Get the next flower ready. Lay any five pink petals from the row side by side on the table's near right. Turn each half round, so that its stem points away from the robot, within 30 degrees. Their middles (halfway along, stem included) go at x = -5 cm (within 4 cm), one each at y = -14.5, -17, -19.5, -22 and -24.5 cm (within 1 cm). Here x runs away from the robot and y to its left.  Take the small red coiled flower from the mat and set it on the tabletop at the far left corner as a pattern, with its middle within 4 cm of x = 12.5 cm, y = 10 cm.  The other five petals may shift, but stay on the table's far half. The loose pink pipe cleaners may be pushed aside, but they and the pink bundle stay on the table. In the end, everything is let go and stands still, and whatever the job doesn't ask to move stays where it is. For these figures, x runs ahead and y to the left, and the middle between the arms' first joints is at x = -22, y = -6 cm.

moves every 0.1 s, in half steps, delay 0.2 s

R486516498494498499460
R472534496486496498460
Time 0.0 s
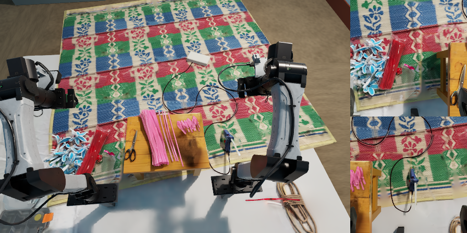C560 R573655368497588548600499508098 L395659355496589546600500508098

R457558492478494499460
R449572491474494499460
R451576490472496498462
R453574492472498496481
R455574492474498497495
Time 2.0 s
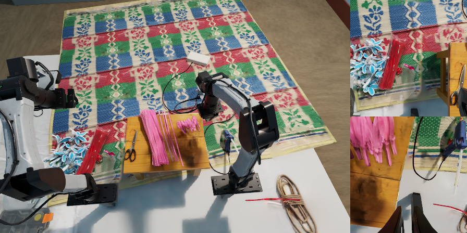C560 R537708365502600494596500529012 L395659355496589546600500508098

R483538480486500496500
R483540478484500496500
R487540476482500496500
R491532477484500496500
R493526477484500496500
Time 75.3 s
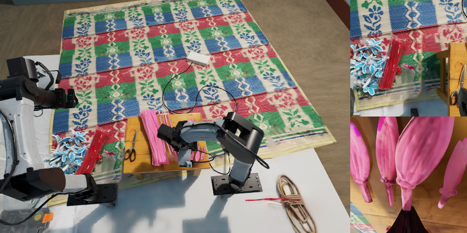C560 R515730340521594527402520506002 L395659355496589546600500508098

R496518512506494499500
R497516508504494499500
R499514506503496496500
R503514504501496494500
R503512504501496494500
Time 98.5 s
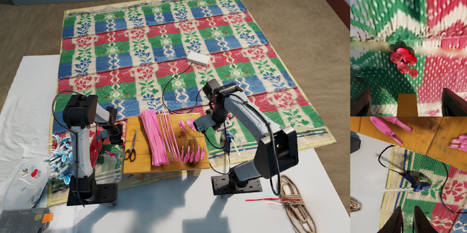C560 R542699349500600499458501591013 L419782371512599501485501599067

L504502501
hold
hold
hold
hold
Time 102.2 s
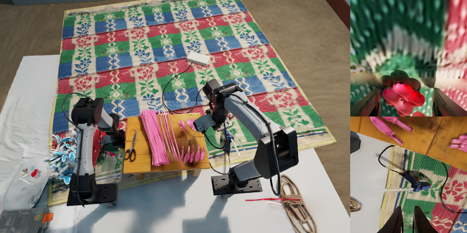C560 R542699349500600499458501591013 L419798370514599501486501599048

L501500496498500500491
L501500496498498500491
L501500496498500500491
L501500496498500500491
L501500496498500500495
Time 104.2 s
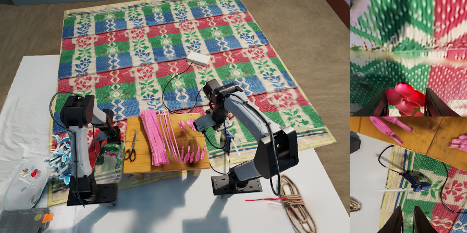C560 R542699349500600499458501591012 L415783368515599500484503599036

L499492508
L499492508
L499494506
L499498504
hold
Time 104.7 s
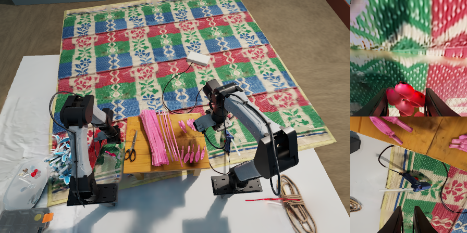C560 R542699349500600499458501591012 L415783369515599501484502599036

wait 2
L498478500
L498456500
L498414500500502500500
L498382502
L499366496
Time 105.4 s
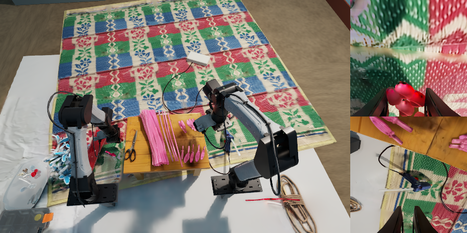C560 R542699349500600499458501591012 L415778370515599501485501599036

L500366486494504499500
L505372476488504500500
L510376473486504500500
L520374483488504500500
L532370486490504499500
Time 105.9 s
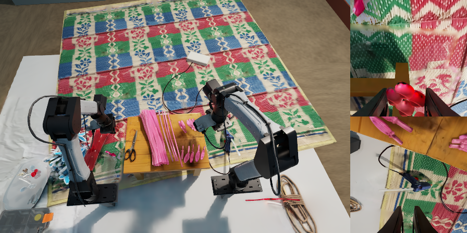C560 R542699349500600499458501591012 L415751372514599505486497599036

L562386490490504501500
L584404491488502500500
L596446490488500502500
L590476492488498502500
L573496494490494503500
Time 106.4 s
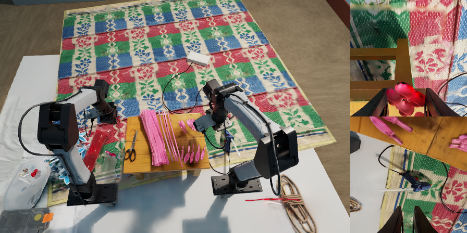C560 R542699349500600499458501591012 L426727374514599504492497600036

L550504501492492503500
L536522505494494503500
L528534504494494503500
L526538505496496501500
L525536509
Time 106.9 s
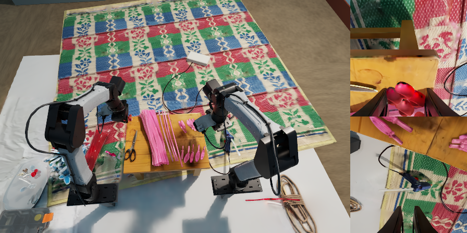C560 R542699349500600499458501591012 L439724373513599501494500600036

L519536513
L513536510
L507540507
L508540503
L508542501
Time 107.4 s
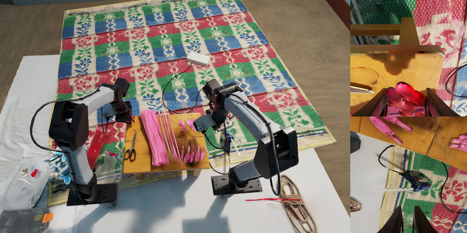C560 R542699349500600499458501591012 L442728373513599501493500600036

L508538503
L506532503
L506526503
L504524501
L504524501
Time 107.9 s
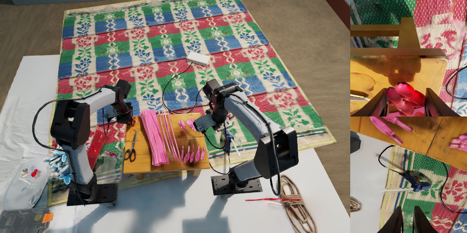C560 R542699349500600499458501591012 L442730374513599501493500600036

L502520498
L502512500
hold
hold
hold
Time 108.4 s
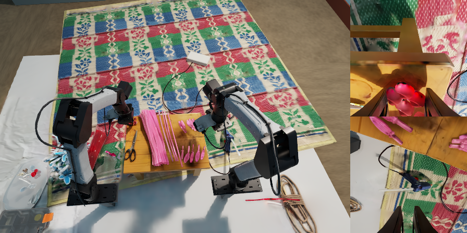C560 R542699349500600499458501591012 L443733374513599500492501600036

hold
L500500500498500500519
L500500500498500500519
L500498500500500500512
L500496500
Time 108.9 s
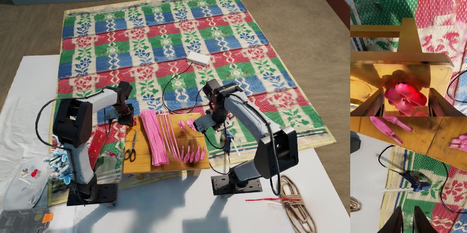C560 R542699349500600499458501591012 L443734374513599500492501600048

L500496502
L500496502
L500468500
L500440502
L488406496
L477380491
L459370476
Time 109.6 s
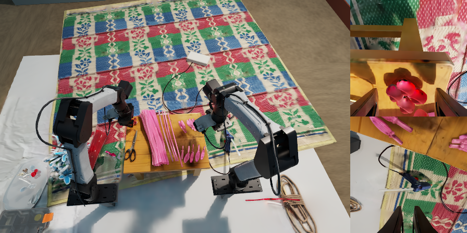C560 R542699349500600499458501591012 L443731374512599498492503600054

L442374468
L427388458
L422400451494504501500
L432418453494506501500
L443434458496506501500
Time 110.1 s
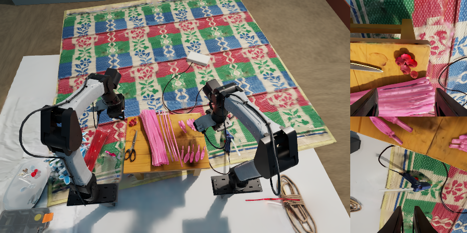C560 R542699349500600499458501591012 L435710372513599502490500599054

L466456467498506500500
L481472477
L492480487
L493484493
L495484495
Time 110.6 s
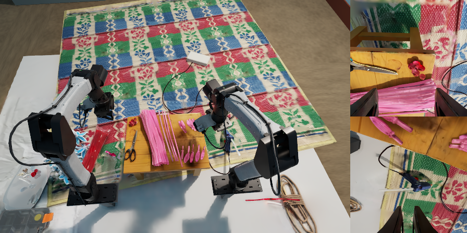C560 R542699349500600499458501591012 L427702367512599499491503600054

L494484497
L494484497
L496488497
L500494500
hold
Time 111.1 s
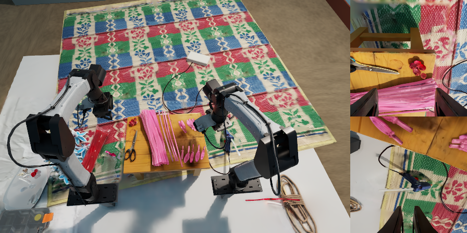C560 R542699349500600499458501591012 L426700366512599499492502600054

hold
hold
hold
hold
hold
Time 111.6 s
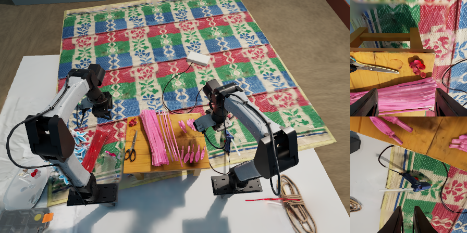C560 R542699349500600499458501591012 L426699366512599500492501600054

hold
hold
hold
hold
hold
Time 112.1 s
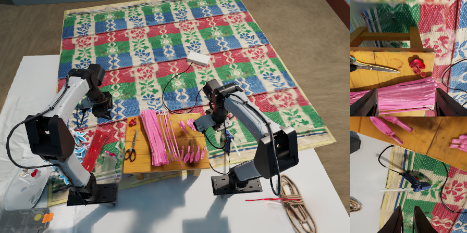C560 R542699349500600499458501591012 L426699366513599500492501600054

hold
hold
hold
hold
hold
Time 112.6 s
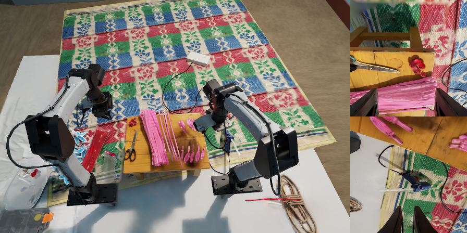C560 R542699349500600499458501591012 L426699366513599500492501600054

done
